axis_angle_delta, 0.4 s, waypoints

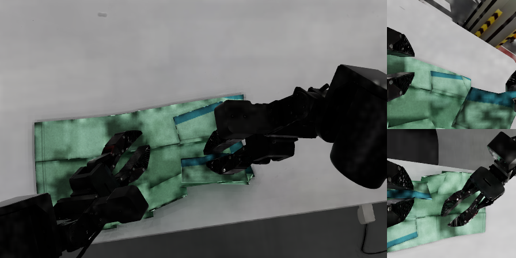R 356 -67 158, 1 57 -82, 100 -2 -1, 12. L 423 63 68, 64 -55 -53, -75 -32 -58, 25. Camera 139 8 1161, 26 -4 -96, -17 -99 0

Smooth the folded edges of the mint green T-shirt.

right position: 5.6 0.0 -1.3; rotation: 0.42 -0.66 -0.63 0.5; gripper: 0.0
left position: -0.8 0.7 3.7; gripper: 3.2
